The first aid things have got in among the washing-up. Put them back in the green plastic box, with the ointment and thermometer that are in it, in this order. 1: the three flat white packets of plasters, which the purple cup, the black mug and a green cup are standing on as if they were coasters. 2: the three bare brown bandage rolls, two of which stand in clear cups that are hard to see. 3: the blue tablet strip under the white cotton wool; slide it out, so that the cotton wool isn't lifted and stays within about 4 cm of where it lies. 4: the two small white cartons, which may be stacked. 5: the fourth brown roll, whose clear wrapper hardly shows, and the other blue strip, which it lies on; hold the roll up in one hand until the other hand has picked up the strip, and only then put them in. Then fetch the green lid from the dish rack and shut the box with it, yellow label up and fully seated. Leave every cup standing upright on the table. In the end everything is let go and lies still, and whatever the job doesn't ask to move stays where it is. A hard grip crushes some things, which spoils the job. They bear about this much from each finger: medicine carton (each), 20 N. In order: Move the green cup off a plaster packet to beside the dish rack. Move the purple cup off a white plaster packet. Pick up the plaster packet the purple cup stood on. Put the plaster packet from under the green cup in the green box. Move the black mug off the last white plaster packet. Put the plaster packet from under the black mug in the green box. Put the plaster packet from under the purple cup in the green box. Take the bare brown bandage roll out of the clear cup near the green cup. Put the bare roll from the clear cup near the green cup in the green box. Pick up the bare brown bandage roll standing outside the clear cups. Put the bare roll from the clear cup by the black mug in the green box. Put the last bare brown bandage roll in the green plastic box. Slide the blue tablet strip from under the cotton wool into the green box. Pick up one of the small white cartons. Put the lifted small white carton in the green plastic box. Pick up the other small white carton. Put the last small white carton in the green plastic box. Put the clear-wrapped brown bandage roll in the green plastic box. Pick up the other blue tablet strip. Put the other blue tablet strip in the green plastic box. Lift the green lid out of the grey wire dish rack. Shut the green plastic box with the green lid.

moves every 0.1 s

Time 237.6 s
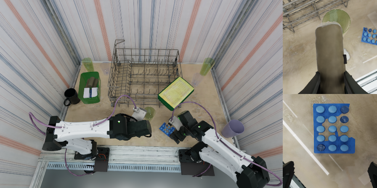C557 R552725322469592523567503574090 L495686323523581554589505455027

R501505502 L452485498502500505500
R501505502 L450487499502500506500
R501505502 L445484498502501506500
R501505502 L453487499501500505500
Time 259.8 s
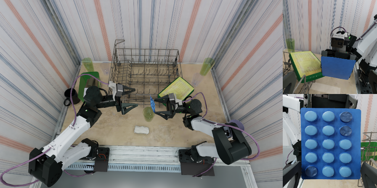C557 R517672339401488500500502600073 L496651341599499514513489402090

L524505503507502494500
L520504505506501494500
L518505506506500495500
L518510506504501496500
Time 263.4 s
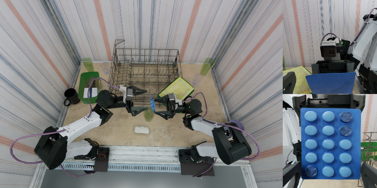C557 R517672339401488500500502600073 L508653339599488502503502400090

L504510505498498501500
L504510505498498501500
L504510505498498501500
L506514506497498501500
L507518507498498501500
L511519506498499501500
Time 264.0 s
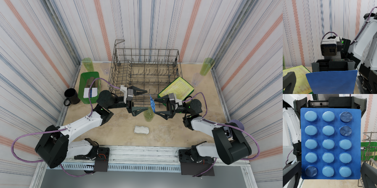C557 R517672339401488500500502600073 L509655339599488502502501400090

L513517505498500501500
L514513504
L513511504499500500500
L511508504
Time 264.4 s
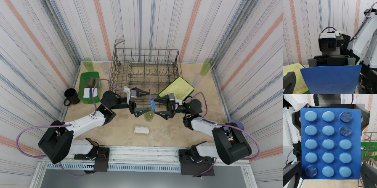C557 R517672339401488500500502600073 L512658339599490500500499400090

L511507505500500499500
L511506504
L512505504501500499500
L509503503
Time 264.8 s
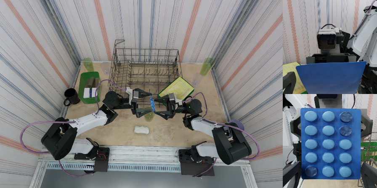C557 R517672339401488500500502600073 L514661339599490498498499400090

L507500504
L505499504
L505499504
L505499504
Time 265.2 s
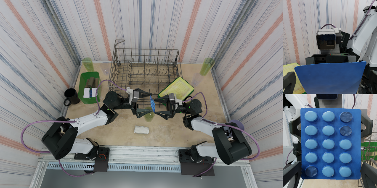C557 R517672339401488500500502600073 L514660339599489498498499400090

L505500505
L505500505
L505500505
L505500505
L505500505
L505499504
L503497502
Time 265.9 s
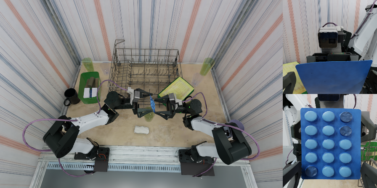C557 R517672339401488500500502600073 L515661340599490499499498400090

L501496501
L501497501
L501497501
L501497501
L501497501
L500498500
L500498500
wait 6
L501498500500500500477
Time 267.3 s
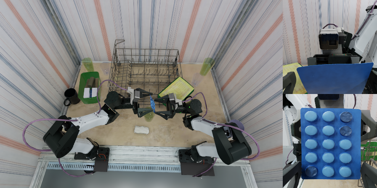C557 R517672339401488500500502600073 L515661340599489499499499400085

L500498500500500500477
L500499500500500500488
R499500498 L500499501500500500495
R499500498 L500499501500500500495
R500500498 L500499501500500500495
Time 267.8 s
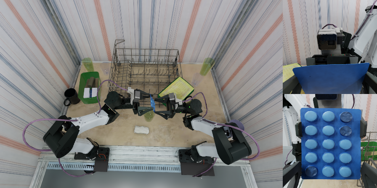C557 R517672339401488501501502600073 L516661340599489499499499400073

R500500498500499500519 L500499501500500500505
R500500498500499500519
R499500498500499500512
R499500498
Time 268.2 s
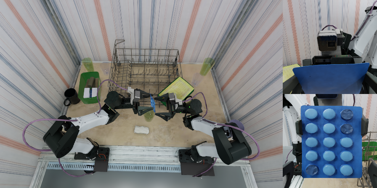C557 R517672339401488501501503600090 L516660340599489499499500400073

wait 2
R515501499501500496500 L486503501
R530502500501500492500 L472505500
R538499504498502492500 L459506499496498503500
R535498506494502494500 L452505495492496506500
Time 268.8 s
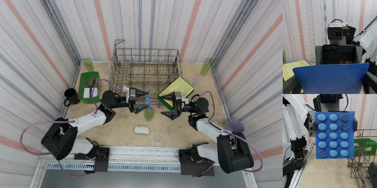C557 R527670341400493506505501600090 L508660344599489505505500400073

R523502505492499496500 L462503489491498506500
R516503509487502499465 L464510491486497510500
R511501514484505501465 L463522496480496514500
R508499514487506501481 L468526498479496513500
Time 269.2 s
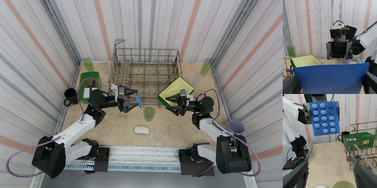C557 R532671343401495509509512599056 L495657344599495514514495401073

R509498518486509503500 L467523497480495513500
R511498524483512504500 L465518496480495513500
R510498522485512504500 L470513495483496511500
R513498526483514505500 L468511492483496510500
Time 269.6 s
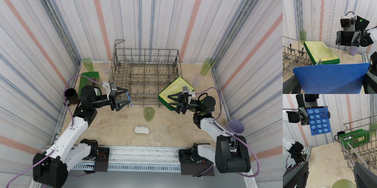C557 R535670347402494518516525596056 L484658348597508525526485405073

R515498528481515505500 L466515490481497511500
R519497532479517507500 L458515493479494512500
R521497533478518508500 L457513491479494512500
R522498532478519509500 L460517487477495511500
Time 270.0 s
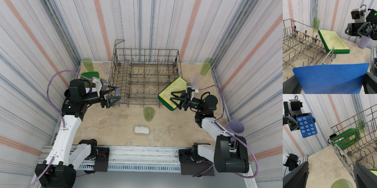C557 R540670354406493533527543586056 L470656352590523537542481411073

R523498532478519510500 L462522486475496510500
R525498531478519510500 L463524486474495509500
R526497530479519511500 L464523486474494508500
R528497528480519511500 L466521488475492508500
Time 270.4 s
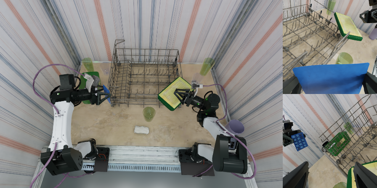C557 R547670362414493550535564569056 L455661356581543541555470422073

R529497526481519512500 L467518488477491509500
R531497525482519513500 L469518493477490509500
R531496524483519513500 L468520497477489509500
R532496523484518513500 L469522502477488509500
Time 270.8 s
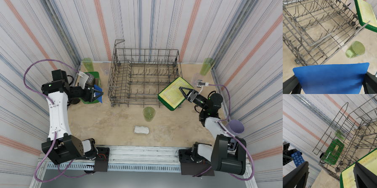C557 R555671369424495565536580548056 L443665360568560543569468434073

R532496522485518513500 L468524506477487509500
R524495515490514510500 L479519501482490505500
R524496514490514510500 L480520504482488504500
R527496513490515511500 L479521507482486504500
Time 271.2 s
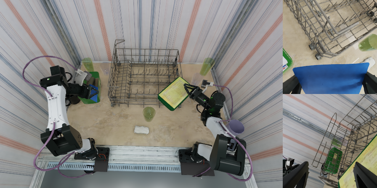C557 R562672373434497575532589532056 L435670365556573540578470446073

R524495511493513509500 L483517507485488503500
R526495511493514510500 L483521511484487503500
R527495512492514511500 L483523515484486505500
R525494510494513509500 L486519515487488504500
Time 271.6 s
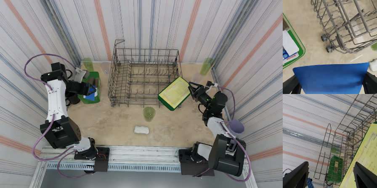C557 R569673376444499583526595518056 L428677370545582536587470460073

R526494510494514510500 L486523519487487505500
R528495509493515510500 L486525521487486506500
R525494508495513509500 L489521519488488505500
R528494507495514510500 L488524521488487506500
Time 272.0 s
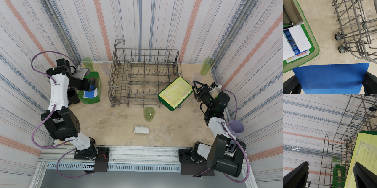C557 R576674378454502589517598507056 L424683378534589531593474472073

R529494507495515511500 L486526522487486507500
R527494506496514510500 L488522519488487506500
R528494505496514510500 L487525520487486507500
R530493504495515511500 L485527520486485508500
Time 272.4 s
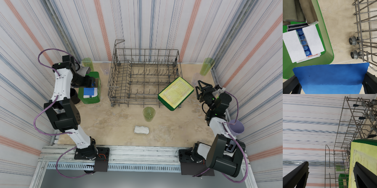C557 R583676379465505594506600497056 L419690386522594526597481485073

R528492504497514509500 L488524517488487506500
R529493503497515510500 L485527516487486507500
R531495503496516512500 L482529514485485508500
R527495502497514510500 L486524510487487507500
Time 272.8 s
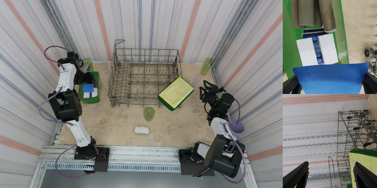C557 R590677380476508597495599491056 L414696394512597521599489496073

R523500503499510507500 L484528505485486507500
R518507503501507504500 L480530501483486507500
R514507504502505502500 L483525499485488506500
R509515504503504500500 L490520490487491503500
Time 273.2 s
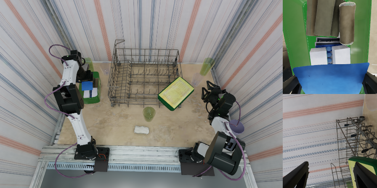C557 R596680381483510598487598487056 L408704403500599515600499508073

R505520502505503499500 L498513481488494500500
R502526501506502499500 L502506482491496499500
R499526500507502499500 L503506483491497498500
R499511499508502498500 L504506484492497498500
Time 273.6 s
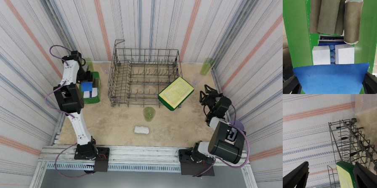C557 R596691381484512598484598486056 L407705402498599513600500510073

R498504499510502497500 L504506484492497498500
R496501500510501496500 L504507485492497498500
R495508499508501497500 L504507485492497498500
R495505498506501497500 L504507484492497498500
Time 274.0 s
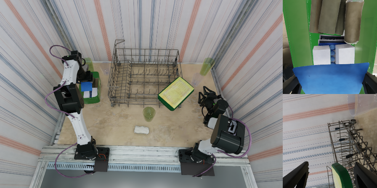C557 R596695382484508598484598489056 L407704402498599513599501511072

R496501498507501497500 L504507484492498497500
R496499498507501497500 L504507485492498497500
R496505497505501498500 L504507485492498497500
R495507496504501499500 L505507485492498497500
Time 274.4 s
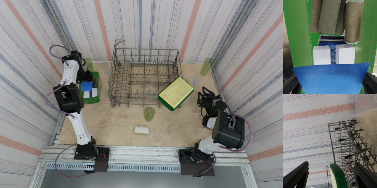C557 R595697382485506599485599492056 L407704402498599513599501511072

R496506497505501498500 L505507485492498497500
R496506497505501498500 L505507485492498497500
R496503496505501498500 L505507485492498497500
R496498496505501498500 L505507485492498497500
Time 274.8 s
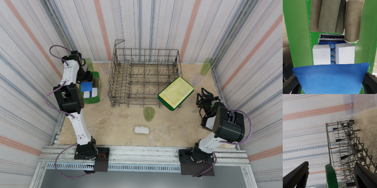C557 R595699383485505599485599493056 L407704401498599511599501511072

R497495496504501498500 L505507487493498498500
R497497496503501498500 L504506490494499498500
R497499496503501499500 L502504493496499499500
R497499496 L501503495
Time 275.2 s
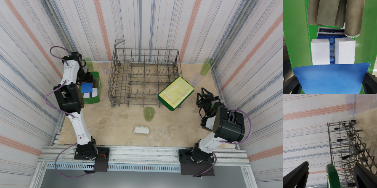C557 R595699383485504599486599494056 L407705399499600507599500512072

R497499496 L501502497
R497500496 L501502497
R497501496 L501502498
R497501496 L501502498
R497501496 L501502498
R497501495 L501502498
R497501496 L501502497
R497501496 L501503497
R497501496 L501502498
R497501496 L501502498
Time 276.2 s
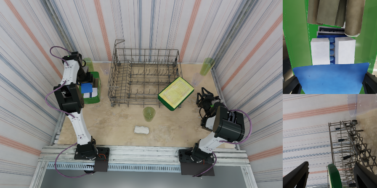C557 R595698383485503599486599495056 L407705399499600507599500513072

R497501496 L501502498
R498501496 L501502498
R499500497 L501502498
L501502498
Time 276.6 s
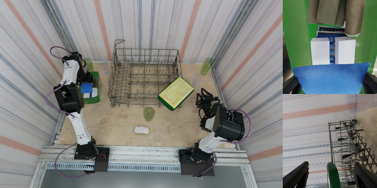C557 R594699382486502599486599496056 L408706398499600506599500513072

L501502498
L501502498
L501502498
L501502498
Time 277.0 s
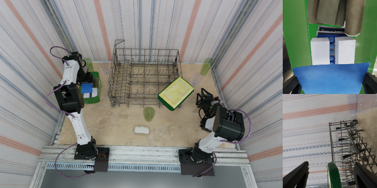C557 R594698382486502599486599496056 L408706398499600506599500513073

L500502498
L501502498
R493499503 L500512499497501499500
R486497507501500499500 L500522500495501499500
R481497508 L500531500493502498500
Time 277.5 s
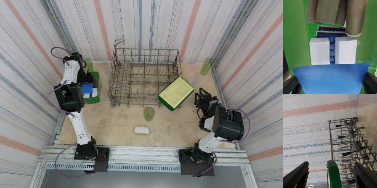C557 R590698382484502599486599496056 L407709398500600503599500513073

R483497507 L500535500492502498500
R486497506 L500530500495502499500
R487497506501503499500 L500524501498502500500
R487497505501503499500 L500514502
